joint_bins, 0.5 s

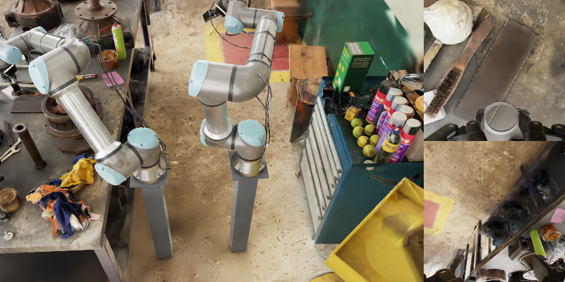R joints 72 -110 109 -123 -60 -35, 518 -108 435, 61 33 -72, -45 89 2, 88. L joints 135 -51 65 -104 -90 -70, 435 842 140, 0 0 -100, -90 -43 0, 48. Camera -1021 39 1317, 67 -6 -74, -9 -100 1

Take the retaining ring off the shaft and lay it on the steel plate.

128 128 128 128 128 128 255 130 153 109 122 128 151 24
